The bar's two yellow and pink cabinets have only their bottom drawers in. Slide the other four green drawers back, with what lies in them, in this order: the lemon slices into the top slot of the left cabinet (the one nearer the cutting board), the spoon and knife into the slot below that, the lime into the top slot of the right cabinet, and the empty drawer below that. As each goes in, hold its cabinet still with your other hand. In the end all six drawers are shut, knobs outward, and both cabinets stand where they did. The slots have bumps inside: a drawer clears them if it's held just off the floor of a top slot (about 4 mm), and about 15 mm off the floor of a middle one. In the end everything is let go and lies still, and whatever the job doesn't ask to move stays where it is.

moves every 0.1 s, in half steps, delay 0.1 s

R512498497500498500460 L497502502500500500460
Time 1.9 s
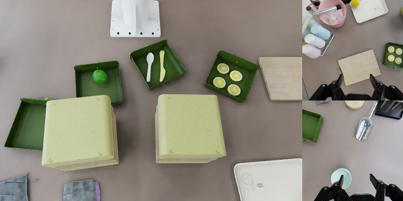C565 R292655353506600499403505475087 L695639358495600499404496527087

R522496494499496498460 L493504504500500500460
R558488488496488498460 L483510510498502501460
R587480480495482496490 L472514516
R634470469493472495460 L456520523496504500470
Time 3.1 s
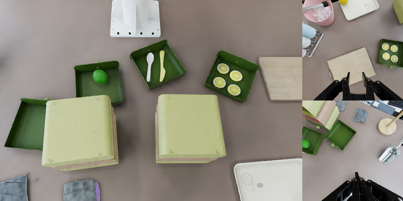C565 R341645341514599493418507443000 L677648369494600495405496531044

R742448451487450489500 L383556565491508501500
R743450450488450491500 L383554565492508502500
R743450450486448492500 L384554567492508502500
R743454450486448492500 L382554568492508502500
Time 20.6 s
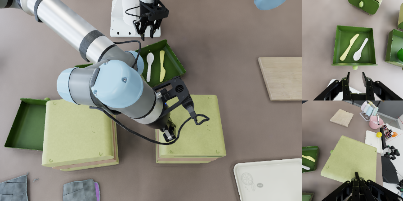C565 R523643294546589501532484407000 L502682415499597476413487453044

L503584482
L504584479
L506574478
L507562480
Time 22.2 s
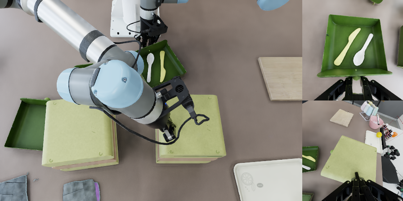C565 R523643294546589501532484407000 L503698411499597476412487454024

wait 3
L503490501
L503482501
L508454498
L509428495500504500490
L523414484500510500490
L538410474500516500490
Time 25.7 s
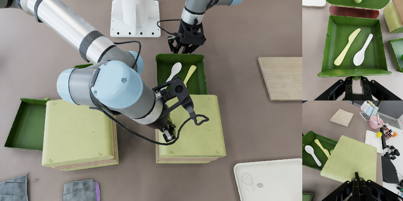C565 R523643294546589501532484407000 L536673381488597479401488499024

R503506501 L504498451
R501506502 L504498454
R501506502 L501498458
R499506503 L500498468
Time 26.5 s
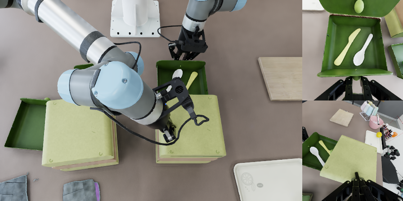C565 R523644294546589501532484407000 L537673373488597479401488499024

R499504503
R499504503
R499504503
R498504501
R498504501
R498504501
R498504501
R498504501
R498504501 L500500493
R498504501 L500500484
R498504501 L500500461
R498504501 L500500440
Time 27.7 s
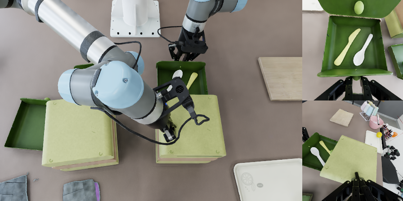C565 R523644294546589501532484407000 L537673372488597479401488499024

R498504501 L501498418
R498504501 L501498405
R498504501 L502498395
R498504501 L502500391
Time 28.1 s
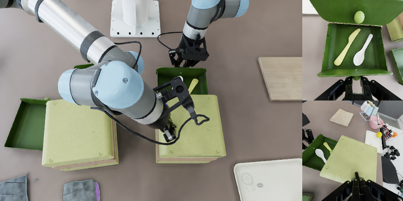C565 R523644294546589501532484407000 L537673363488597479401488499024

R498504501 L502504395
R498504501 L501508398
R498504501 L501514405
R498504501 L501518409
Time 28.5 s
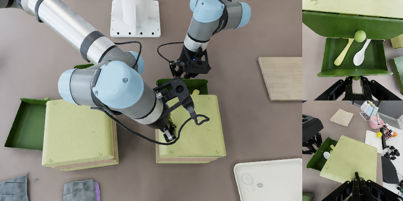C565 R523644294546589501532484407000 L537673351488597479401488499024

R498504501 L502518423
R498504501 L501516435
R498504501 L501512446500500500520
R497504499 L500508456500500500520
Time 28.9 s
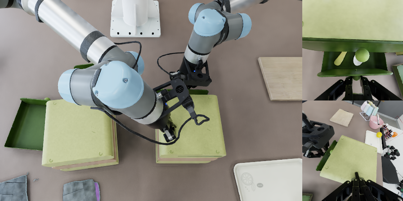C565 R523644294546589501532484407000 L537675341488597479401488499024

R498504501 L500506463498500501520
R498504501 L500504468496500500520
R498504501 L501504469485498502514
R498504501 L502504471475496501500
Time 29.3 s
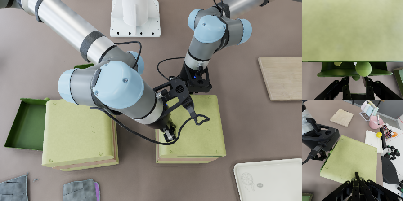C565 R523644294546589501532484407000 L537676336488597478401488499044

R498504501 L501504469465496499500
R498504501 L500508472458494499500
R498504501 L498506473453494499500
R498504501 L497506471450494501500
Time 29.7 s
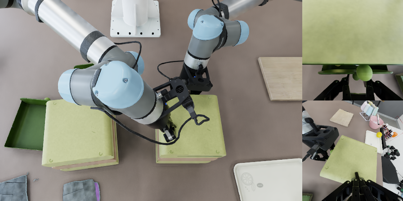C565 R523644294546589501532484407000 L538677332489593465401488499044

R497504499 L498504473454494501500
R498504501 L499504478459494501500
R498504501 L500502479472496500500
R498504501 L502504483481498499500
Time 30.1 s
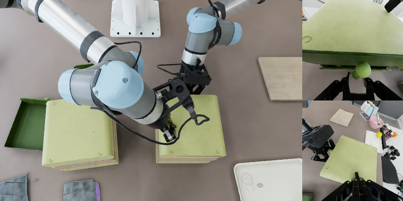C565 R523644294546589501532484407000 L537677329490585448401487499044

R498504501 L500504488490498499500
R498504501 L500504493
R498500501 L501504497
R498496501
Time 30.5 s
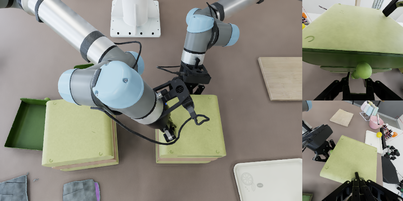C565 R523644294546589501532484407000 L538677327490581443401488499044

R498496501
R497496499
R499496498
R499496498
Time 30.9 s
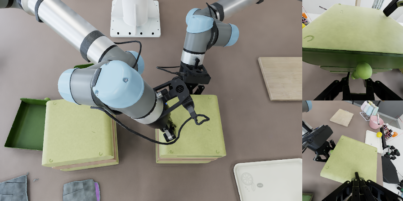C565 R523643294545589501532484407000 L537678327491581442401488499044

hold
R499496498
R499496498
R499496498
R499496498
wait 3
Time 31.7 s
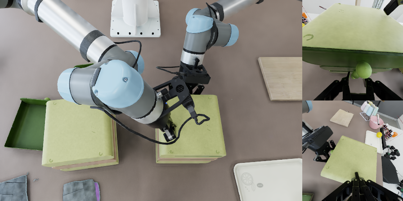C565 R523643294546589501532484407000 L537678327491581443401488499044

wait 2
R496490500 L500496512
R491478501 L500494523
R473456506500504500540 L498484552
R459440512503508501540 L498476580500502500500
R431446533503518501540 L493460587499508498460
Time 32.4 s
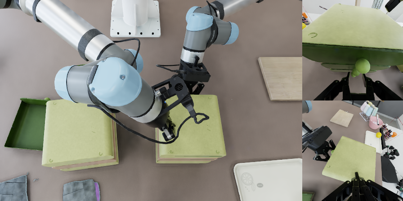C565 R522640294546589501532484407000 L537677330491581443401488499044

R409456550505526501540 L491448588499516498460
R378470577506538503528 L484424569497530495460
R351480598507548505513 L480406549498542492490
R330486614510558506500 L472378532496556489470
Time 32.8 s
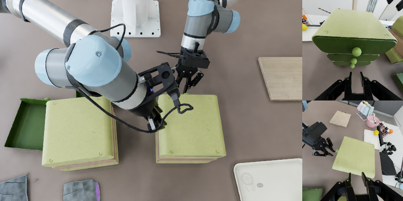C565 R512635299545589498523486404040 L536671339488581443401489505023

R316490625510562506500 L468356521496568486485
R310492635510564506500 L465336511494576485500
R305492638510566506500 L464326509493582483500
R310502642512568505500 L455332503493584483500
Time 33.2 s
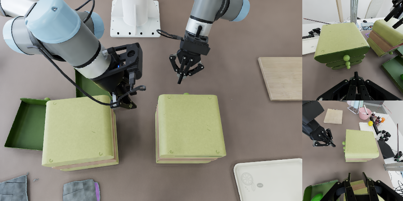C565 R490634313541591491498491400044 L532655343478581446405494531001

R315510644513572506500 L450340497493584483500
R331530648513574506500 L432368479493584483500
R348548652513578506500 L421392463493582483499
R373574656513580506500 L398428439493582483500
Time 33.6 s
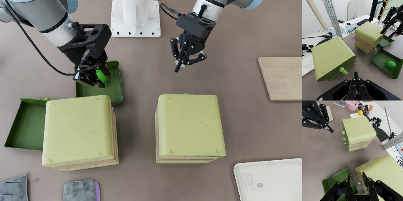C565 R468635330535592484469495405044 L526636342466582454421502562000

R395594658513582506500 L381460418494582482499
R420616657513582506500 L367482401494582482500
R439630655513582506500 L356494391495582484500
R453642654513582506500 L350500383494582485500
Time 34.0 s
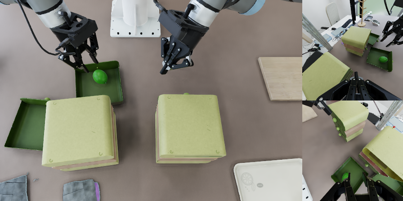C565 R454646348526594479439499420044 L513631333458584466447508584000

R460646655513582506500 L346502381494582485500
R465648652513582506500 L349504382494582485500
R467648651513580506500 L351504385494580485499
R471634637513572506500 L367504397495572487500
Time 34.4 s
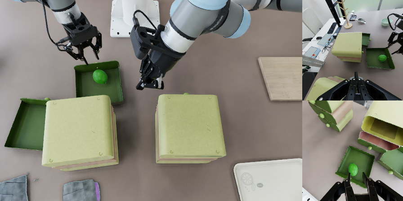C565 R448663367515596477416501446044 L495632319454587479479512597000

R474620623510564506500 L383502408496564489500
R480596597507550505500 L411500429497548490500
R485574573506538503500 L432500447496536493499
R490548547504524502500 L458498467497522495499
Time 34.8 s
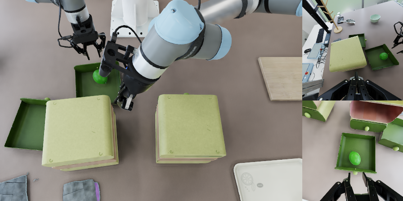C565 R445678381507597478404501471044 L480633308455589490507514599000

R495530528503514501500 L476498479498514497500
R497516515501508502500 L489498488499508498500
R500510507 L493498492
R500506504 L497498495
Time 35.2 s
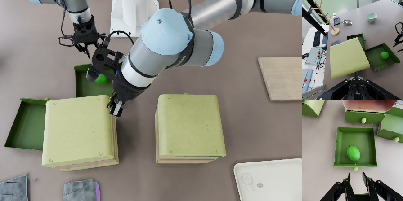C565 R444682386505598479402500478044 L477633305456589493514515598000

R501504502 L500498496
R501504502
R503502501
hold
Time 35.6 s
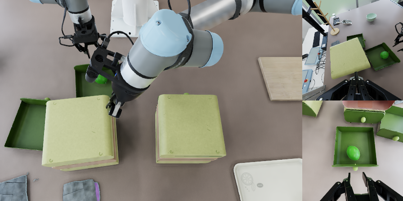C565 R444683386504598479402500479044 L476632305456589493515515598000

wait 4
R499510498
R499520498
R499546494
R499568491500504500500
R499576487
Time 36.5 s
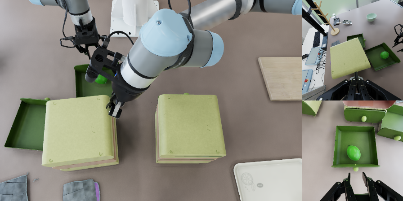C565 R444685386504598479402500479044 L476632304456589493515515598000

R501578486
R503568485
R503558485
R502542487
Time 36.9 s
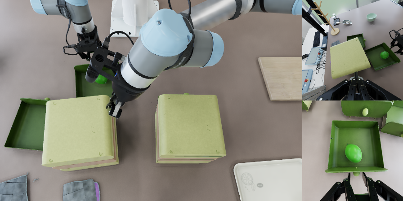C565 R444694384504598479402500480044 L476632304456589493515515598000

R500528488
R500516493500500500490
R500508496500500500490
R501504497500500500460
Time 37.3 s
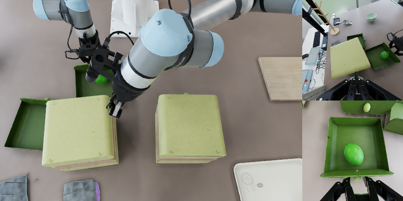C565 R444698383504598479402500481044 L476632304456589493515515598000

R501500497500500500460
R501500497500500500465
R499498498500500500466
R500500500500500500476
